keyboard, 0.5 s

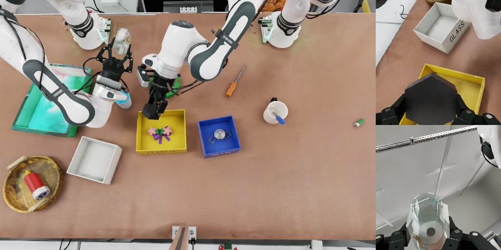R -260 703 571, 41 -51 76, 87 47 -15, 55. L -154 831 345, -39 77 -50, -36 37 85, 73. Camera 1039, -1 95 32, 100 1 0

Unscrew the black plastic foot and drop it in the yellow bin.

R> a1 x40 L> a15 f59 s12 i3 e2 l1 x40
